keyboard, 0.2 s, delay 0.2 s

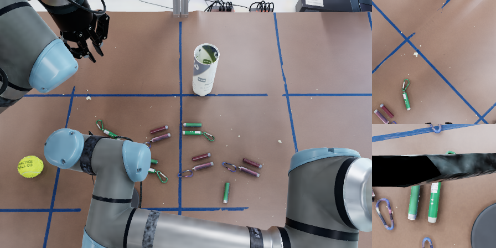R -196 752 137, 12 99 6, -12 7 -99, 23. L -221 494 371, 0 100 -1, 68 0 73, 22. Camera 795, 1 94 35, 100 -1 0

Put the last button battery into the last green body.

R> s1
